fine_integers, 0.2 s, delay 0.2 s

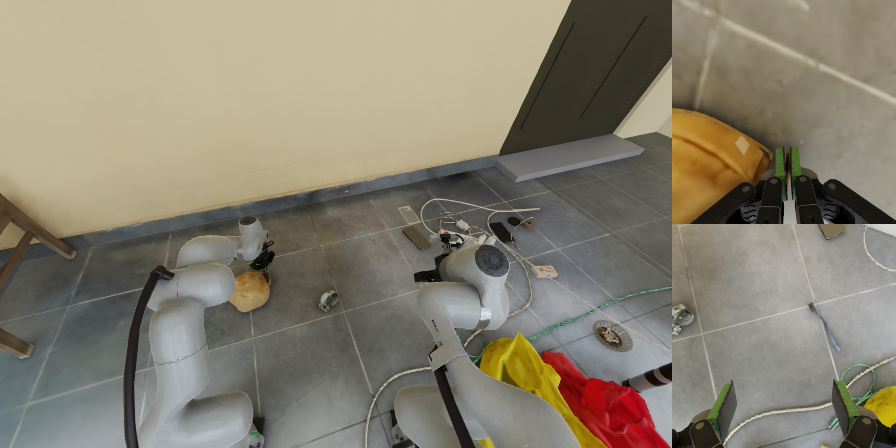R 347 -360 399, 46 -1 -89, 2 -100 2, 88. L 674 291 32, 0 -1 -100, 64 -77 1, 7. Camera -123 -32 1154, 70 -3 -72, -5 -100 -1
34733,-36003,39933,30412,315,7427,8757,67397,29102,3160,29413,10702,-50,678

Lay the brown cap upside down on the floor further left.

34733,-36002,39937,30412,314,7428,8760,67823,28956,2381,30026,9247,-26,37
